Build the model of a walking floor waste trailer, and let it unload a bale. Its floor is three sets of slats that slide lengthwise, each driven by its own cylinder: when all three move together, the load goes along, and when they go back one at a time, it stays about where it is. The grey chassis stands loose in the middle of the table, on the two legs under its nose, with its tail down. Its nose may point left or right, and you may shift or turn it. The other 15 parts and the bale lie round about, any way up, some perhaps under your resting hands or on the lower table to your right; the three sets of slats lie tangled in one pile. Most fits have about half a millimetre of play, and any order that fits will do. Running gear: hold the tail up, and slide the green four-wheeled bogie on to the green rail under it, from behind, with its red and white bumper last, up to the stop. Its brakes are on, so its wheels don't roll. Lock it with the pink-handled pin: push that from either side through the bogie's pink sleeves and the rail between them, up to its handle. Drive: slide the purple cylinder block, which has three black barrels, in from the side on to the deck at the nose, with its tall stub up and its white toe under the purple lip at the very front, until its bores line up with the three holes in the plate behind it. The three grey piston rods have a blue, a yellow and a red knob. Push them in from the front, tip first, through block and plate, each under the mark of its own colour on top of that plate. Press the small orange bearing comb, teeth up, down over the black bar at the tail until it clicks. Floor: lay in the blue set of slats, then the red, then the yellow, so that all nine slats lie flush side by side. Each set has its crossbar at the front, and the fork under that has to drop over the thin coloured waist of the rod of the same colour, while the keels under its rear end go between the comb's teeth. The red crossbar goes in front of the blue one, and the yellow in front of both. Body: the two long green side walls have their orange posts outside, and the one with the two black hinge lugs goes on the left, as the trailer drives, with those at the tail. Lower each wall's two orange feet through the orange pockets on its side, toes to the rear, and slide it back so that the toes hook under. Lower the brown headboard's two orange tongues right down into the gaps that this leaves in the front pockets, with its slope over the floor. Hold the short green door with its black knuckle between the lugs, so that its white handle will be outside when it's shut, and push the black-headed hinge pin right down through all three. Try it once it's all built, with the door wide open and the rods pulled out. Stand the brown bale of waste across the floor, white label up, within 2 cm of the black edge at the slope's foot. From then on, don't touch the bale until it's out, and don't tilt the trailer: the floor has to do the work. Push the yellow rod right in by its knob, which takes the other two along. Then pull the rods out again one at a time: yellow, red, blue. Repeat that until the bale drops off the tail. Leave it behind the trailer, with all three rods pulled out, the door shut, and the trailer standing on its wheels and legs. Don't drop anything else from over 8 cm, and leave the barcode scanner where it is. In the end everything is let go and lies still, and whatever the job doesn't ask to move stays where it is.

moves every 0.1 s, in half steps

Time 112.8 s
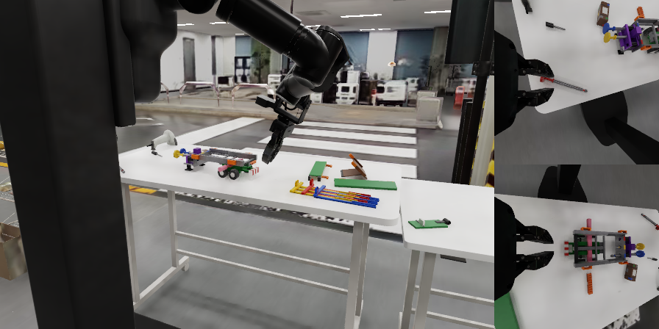C516 R517585561465591521550500586020e539499467 L356585609524596488436507424028e320496541

L521510499501546518500
L518514499502540515500
L512526497502524511500
L511534496500510504500
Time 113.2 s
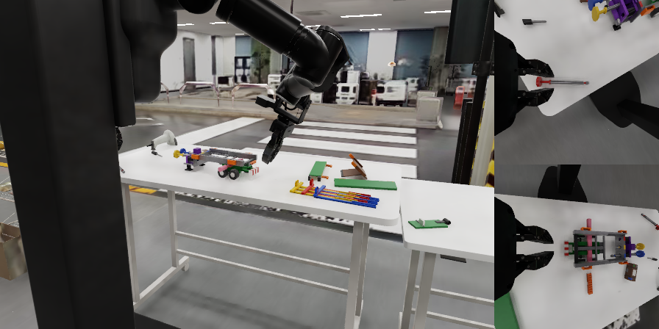C516 R517585561465591521550500586020e539499467 L359589608512598485419501441028e326498546

L505524497
L502508499
hold
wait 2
L503522501499502498500
